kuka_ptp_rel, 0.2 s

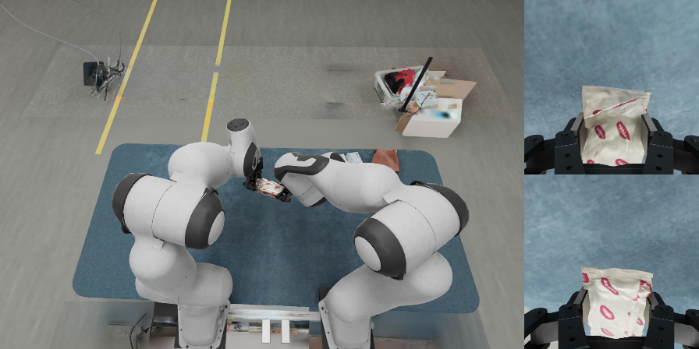R joints 31 -8 -1 -156 69 160 31, 387 -24 159, 17 47 -87, -94 34 0, 44. L joints -4 -2 -16 -145 -17 142 -123, 420 71 159, -6 -16 -99, 94 -33 0, 45. Camera -187 39 1233, 51 1 -86, 2 -100 0

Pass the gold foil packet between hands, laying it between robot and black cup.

R: PTP_REL {A1 -0.01, A2 -0.01, A3 0.00, A4 0.00, A5 -0.44, A6 -0.06, A7 0.46}
R: GRIP(3.8)
L: PTP_REL {A1 0.00, A2 0.00, A3 0.01, A4 0.00, A5 0.00, A6 -0.06, A7 0.01}
L: GRIP(4.6)
